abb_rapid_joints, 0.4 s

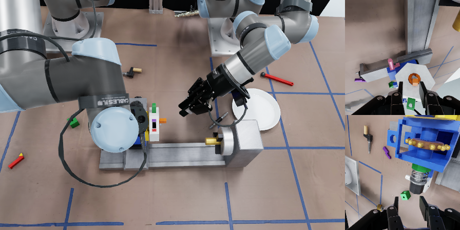R joints 105 -54 63 -67 -101 274, 542 -148 174, -49 -31 -82, 82 15 -55, 39. L joints -85 -96 -128 -31 45 -84, 499 91 172, 24 -69 -68, 94 1 33, 29. Camera 869 17 792, -49 6 -87, 2 100 5
T_ROB_R: MoveAbsJ [104.6,-53.7,63.4,-66.8,-100.6,273.7], vmax, fine, tool0;
T_ROB_R: g_MoveTo 39.1;
T_ROB_L: MoveAbsJ [-85.1,-96.2,-128.0,-30.8,44.8,-83.8], vmax, fine, tool0;
T_ROB_L: g_MoveTo 28.6;

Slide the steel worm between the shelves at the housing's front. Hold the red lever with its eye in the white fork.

T_ROB_R: MoveAbsJ [103.7,-58.6,71.1,-70.4,-103.8,263.8], vmax, fine, tool0;
T_ROB_R: g_MoveTo 39.4;
T_ROB_L: MoveAbsJ [-81.4,-93.0,-129.5,-38.7,45.8,-76.3], vmax, fine, tool0;
T_ROB_L: g_MoveTo 28.2;
